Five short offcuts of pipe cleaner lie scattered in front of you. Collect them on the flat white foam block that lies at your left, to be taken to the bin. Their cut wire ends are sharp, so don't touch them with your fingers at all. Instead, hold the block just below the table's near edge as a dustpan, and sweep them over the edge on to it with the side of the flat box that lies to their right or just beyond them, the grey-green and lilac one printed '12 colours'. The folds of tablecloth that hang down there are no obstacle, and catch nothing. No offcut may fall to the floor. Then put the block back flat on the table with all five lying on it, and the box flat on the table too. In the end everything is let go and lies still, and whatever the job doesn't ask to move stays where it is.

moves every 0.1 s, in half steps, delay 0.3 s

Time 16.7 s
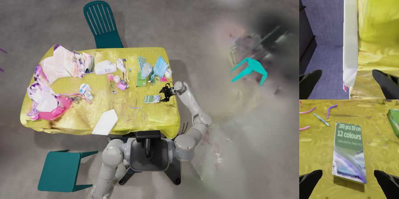C568 R521802377435576498497500600083e591745305 L405813287441502581502600499082e425747198

L497504497
hold
hold
hold
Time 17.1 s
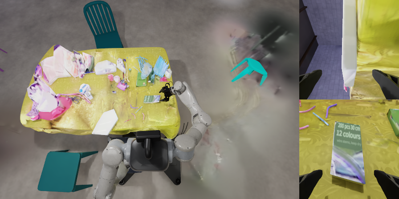C568 R521802378436577498497500600083e590745306 L406814287441501581501600500082e428748198

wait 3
R494508500 L493500510
R488516498 L486500518
R486518498 L485498520
R488518498 L488498519
R487518500 L488498519
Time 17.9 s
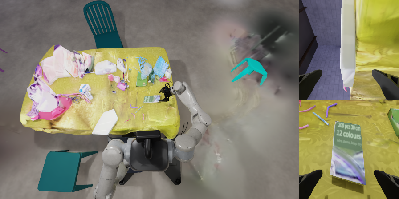C568 R519803377436577498496500600083e590746306 L404815288441501581500600499082e428749198

R488518498 L486496518
R490516499 L489498515
R492514499 L491498514e503506503
R492512499 L490498511
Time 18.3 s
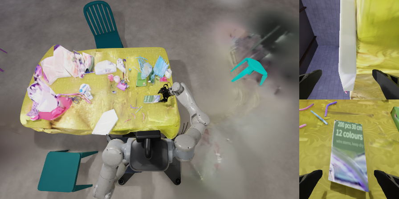C568 R517806377436577498496500600083e588747307 L402815291441501581500600499082e427750199

R492510499 L492498512
R491510501 L494498513
R493510502 L493498510
R496510501 L493498508
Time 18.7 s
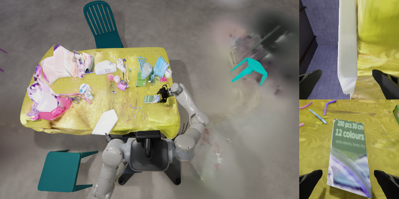C568 R515809377436577498496500600083e587748307 L400815294441501581500600499082e426751200

R496508499 L495498509
R496506501 L496498507
R496506501 L496498507
R496506501 L496498507
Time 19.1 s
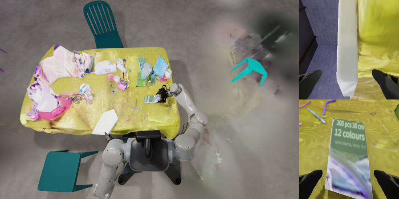C568 R514810377436577498496500600083e586749307 L399815296441501581500600499082e426751201

R497506501 L496498507
R497506501 L496498507
R497506501 L496498507
R496506501 L496498505
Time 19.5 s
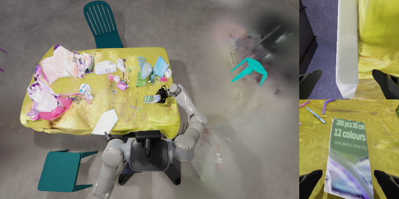C568 R513811377436577498496500600083e585749307 L398815297441501581500600499082e425752201

R496506499 L496498505
R496504499 L496498507
R497504501 L496498507
R496504501 L496498505
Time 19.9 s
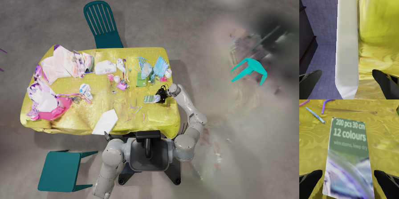C568 R512812377436577498496500600083e585750308 L397815297441501581500600499082e425752202

R496506501 L496498505
R496506501 L496498507
R498504499 L496498505
L497498503
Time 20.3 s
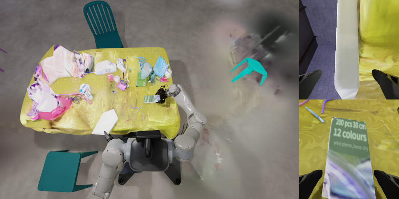C568 R512813377436577498496500600083e584750308 L397815298441501581500600499082e424752202

hold
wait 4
R501500503500500500460 L500500500500500500460
R501500503500500500460 L500500500500500500460
R500500500500500500460 L500500500500500500460
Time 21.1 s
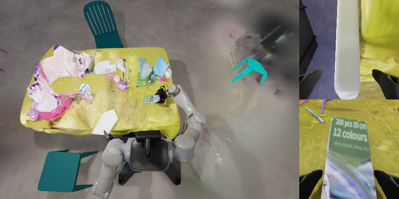C568 R511813377436577498496500600083e584750308 L396815299441501581500600500082e424752202

R500500500500500500460 L502500501500500500460
R500500500500500500460 L502500501500500500463
R500500500500500500460 L500498500502500501474
L500498500502500501475
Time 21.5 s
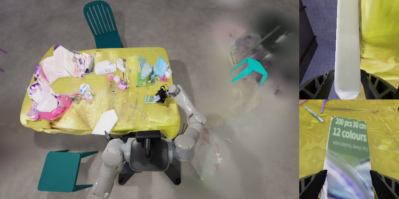C568 R511814377436577498497500600064e584750308 L396815299441501581500600500032e424752202

L501500498500500500475
hold
L505492491500502500490
L511484485500504500490
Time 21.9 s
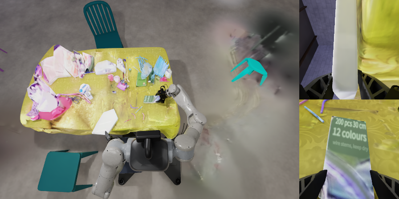C568 R511814377436577498497500600064e584750308 L396814299441500581500600500026e424752202

L514480483500506500490
L507486492
L508494488502508501490
L511496480502514501490
L511500472497518501490
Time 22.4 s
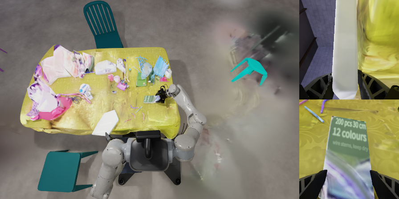C568 R511814377436577498497500600064e584750308 L398812296443501582501600499026e423749200

L509500478497514501490
L509502478500512500490
L512500475500516500490
L514502471499518502490
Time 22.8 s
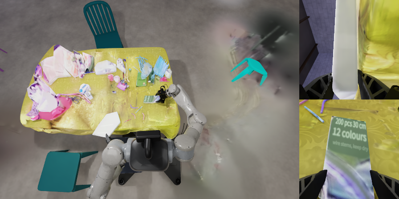C568 R511814377436577498497500600064e584750308 L400811292452500588500600500026e420744199

L513502473499516502490
L512504475498516499490
L513502473498516499490
L511502472500516500490e502486492
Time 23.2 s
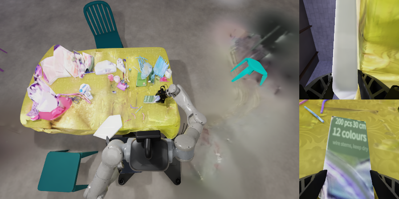C568 R511814377436577498497500600064e584750308 L402811288461500592500600501026e417741198

L511502472500516500490e507488490
L507500471499516502490
L511500472499516502490
L511502472497516501490
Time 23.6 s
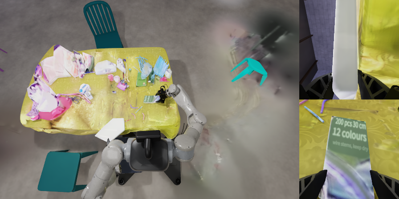C568 R511814377436577498497500600064e584750308 L406811282474500596501600500026e415738198

L513502473498516499490
L511502472500516500490e509494492
L513502473500518500490e513496492
L507502471499516502490
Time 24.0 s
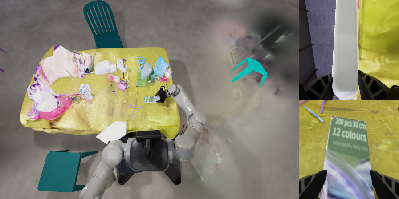C568 R511814377436577498497500600064e584750308 L408811278484500599500600500026e414736198

L509502473499516502490
L511504472498516499490
L513504473498516499490e506498496
L513506473497516501490e510502495
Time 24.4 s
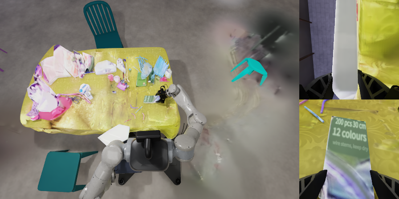C568 R511814377436577498497500600064e584750308 L411811272496499600500600501026e415735197

L507504477499512502490
L512510483500512500490
L516516488498512499490
L513516492497508501490e513512498
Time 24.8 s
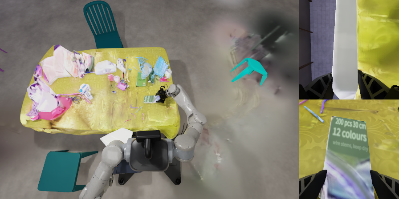C568 R511814377436577498497500600065e584750308 L414812267508500600500600500026e414735197

L514518496497506501490e520514496
L512522502
L511524504498504499490
L514524502
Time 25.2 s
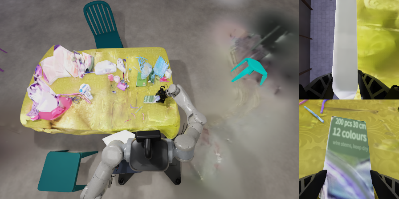C568 R511814377436577498497500600065e584750308 L417815265516501599500600499026e415738198

L514524502497504501490
L518524504
L516524503496504501490e519518500
L516524503e519516500
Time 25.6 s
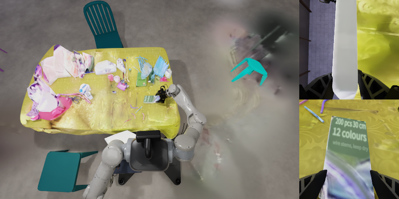C568 R511814377436577498497500600065e584750308 L420819266518502598500600498026e417741198

L510524503497502501490
L516524503
L516526503497504501490
L516524503
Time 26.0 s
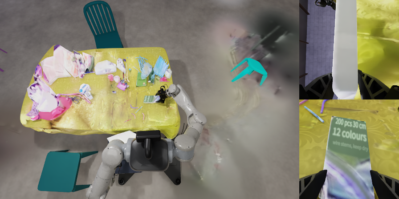C568 R511814377436577498497500600065e584750308 L423824266520505598499600496026e420745199

R496488501 L512522502497502501490
R491478501 L514520502496502501490
R489472503 L512518502
R484476503 L513516504498504499490
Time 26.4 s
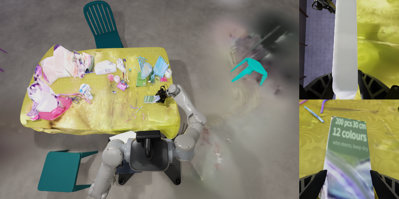C568 R511813377436577498497500600065e584750308 L426829267523506597498600494026e421749201

R478482503 L515518505
R471488505 L516516509e515516505
R467492506 L522514511500502500490
R469498505 L518510514
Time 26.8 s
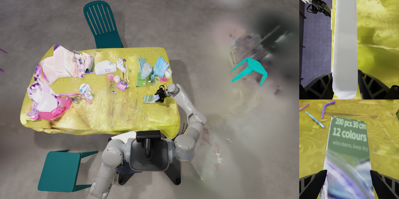C568 R509810377436577498497500600065e584749308 L429832268524508597498600493026e422751202

R473498504 L517510514
R473498504 L521506513500502500490
R471498505 L524502518503502499490
R469498505500498500490 L523498520
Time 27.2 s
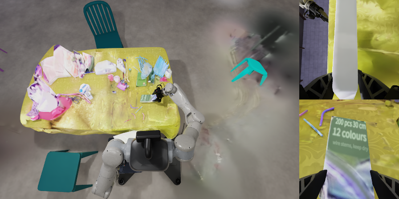C568 R502809377436577497497500600065e580750311 L433835271525508596498600493026e424754203

R471498505 L523498520
R471496505 L523498520503502499490
R471498505 L523498520
R469498505 L522500522503502499490
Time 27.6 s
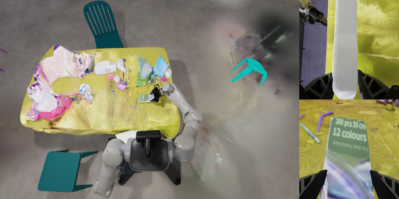C568 R497809378436577497496500600065e577750312 L437835274526507596498600493026e425755204

R472498503 L523498520
R472498503 L523498520504500501490
R471498505 L523498520
R471498505 L523500520503502499490
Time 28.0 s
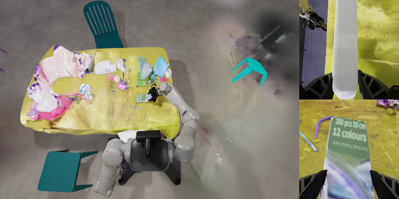C568 R492809379436577497496501600065e573750314 L441835278527506596499600495026e427756204

R473498506 L521498519
R484498505 L513498513
R484498503502498501490 L511498510
R482498505 L515500511503500499490
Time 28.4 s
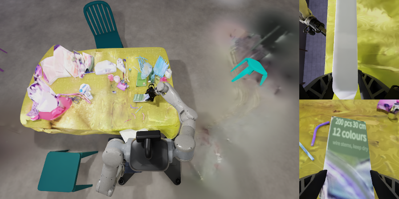C568 R486809379436577497496501600065e569751316 L446836282528504596499600496026e428757205

R478496503 L517498514
R480496504 L515498511
R484498503e480506502 L513500511502502501490
R484498503 L513498511
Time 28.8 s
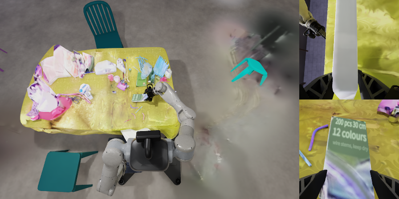C568 R483809380436577497495500600065e566751316 L448835284528503596499600497026e429758205

R487498500 L506500506
R492502499 L507500504
R493504502 L508500507
R491504501 L510498507
